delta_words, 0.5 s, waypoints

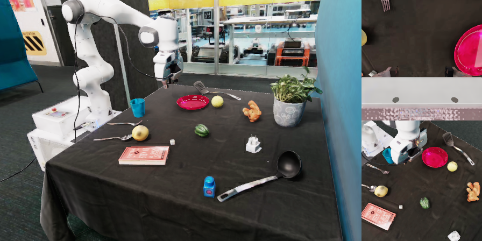R -67 331 1032, -3 100 0, 46 1 89, 80. Camera 527, -3 46 89, 100 7 0

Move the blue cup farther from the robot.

R left 51 up 6 away 31 tipnear 1 cw 3 close 46
